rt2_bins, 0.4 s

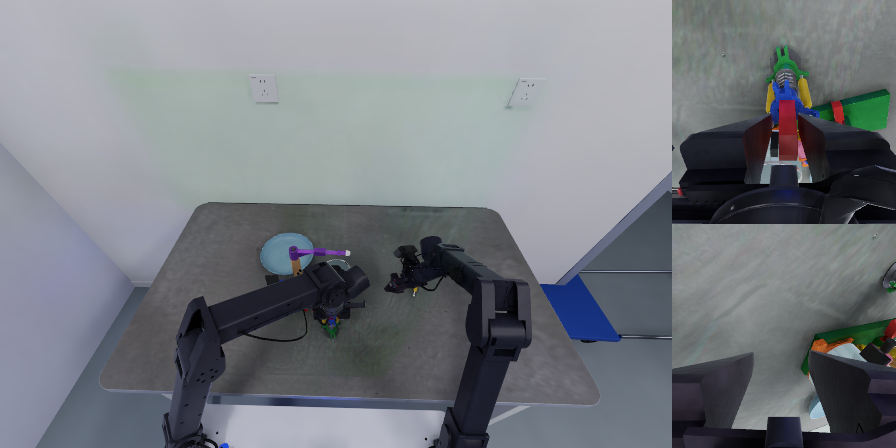R 406 -207 77, 12 59 -80, -51 73 46, 43. L 293 -21 126, 29 1 -96, -4 100 0, 21. Camera -75 -39 849, 70 1 -71, 2 -100 0

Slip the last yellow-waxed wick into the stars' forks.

0 141 105 123 95 155 84 130 128 128 128 128 128 128 192
